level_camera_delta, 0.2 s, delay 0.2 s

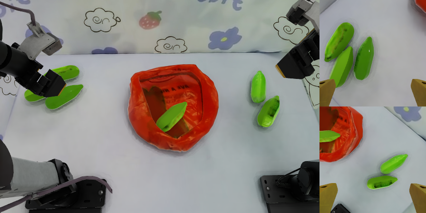R 311 388 332, -33 90 30, 73 3 69, 90. L -281 484 332, 25 93 27, 80 -4 -60, 94. Camera 644, 2 89 46, 100 -3 0

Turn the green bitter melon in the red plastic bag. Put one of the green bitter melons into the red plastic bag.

R442524491499457502495 L500539502502530502500
